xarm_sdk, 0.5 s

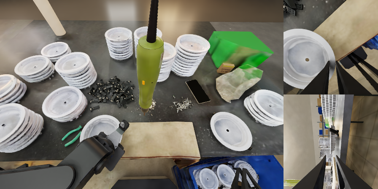R 289 -365 36, 98 -21 0, 0 0 -100, 25. L 380 132 84, 20 -10 -97, -61 -79 -5, 16. Camera 329 35 539, 54 -2 -84, -2 -100 1
right.set_servo_cartesian([288.9, -365.5, 36.5, -89.8, -0.2, -102.2])
right.set_gripper_position(212)
left.set_servo_cartesian([380.5, 131.5, 84.3, -177.3, -12.8, -38.1])
left.set_gripper_position(137)

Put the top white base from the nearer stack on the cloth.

right.set_servo_cartesian([288.8, -365.5, 36.5, -89.7, -0.2, -102.2])
right.set_gripper_position(217)
left.set_servo_cartesian([370.6, 112.2, 67.5, -177.1, -14.0, -39.2])
left.set_gripper_position(0)
